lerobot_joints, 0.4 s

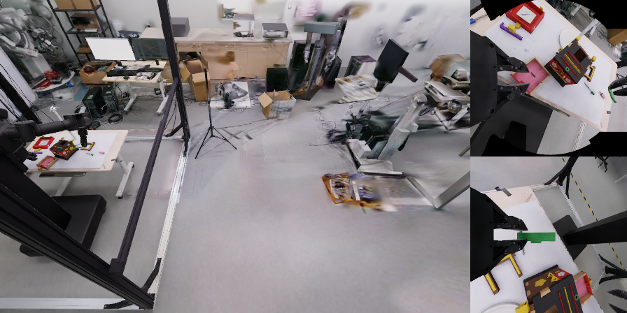R joints -70 -41 102 -57 -9 -45 82, 352 -249 127, -50 10 -86, 48 86 -18, 24. L joints -37 70 -87 -148 61 52 39, 193 128 137, 35 -31 -88, -85 -50 -16, 32. Camera -1253 -1711 1713, 67 -1 -74, -2 -100 0
{"right_j1.pos": -70.1, "right_j2.pos": -41.1, "right_j3.pos": 102.0, "right_j4.pos": -57.2, "right_j5.pos": -8.9, "right_j6.pos": -44.5, "right_j7.pos": 81.9, "right_grip.pos": 23, "left_j1.pos": -36.7, "left_j2.pos": 70.4, "left_j3.pos": -87.4, "left_j4.pos": -148.3, "left_j5.pos": 61.2, "left_j6.pos": 51.6, "left_j7.pos": 39.5, "left_grip.pos": 30}

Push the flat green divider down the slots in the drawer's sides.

{"right_j1.pos": -71.3, "right_j2.pos": -40.7, "right_j3.pos": 101.2, "right_j4.pos": -66.0, "right_j5.pos": -19.2, "right_j6.pos": -26.5, "right_j7.pos": 86.9, "right_grip.pos": 0, "left_j1.pos": -42.9, "left_j2.pos": 71.8, "left_j3.pos": -86.4, "left_j4.pos": -153.5, "left_j5.pos": 51.6, "left_j6.pos": 59.7, "left_j7.pos": 24.9, "left_grip.pos": 26}
